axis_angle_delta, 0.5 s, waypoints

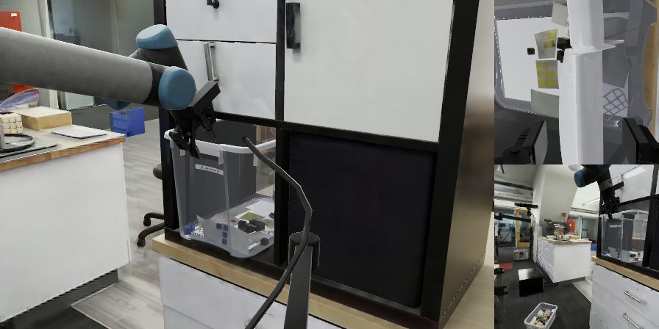R 753 31 279, 47 -1 -88, -88 2 -47, 50. Camera -113 -741 570, 77 57 -28, 59 -80 0

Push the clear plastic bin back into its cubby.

position: -4.3 0.0 5.8; rotation: 0.16 0.97 -0.18 0.1; gripper: 5.0
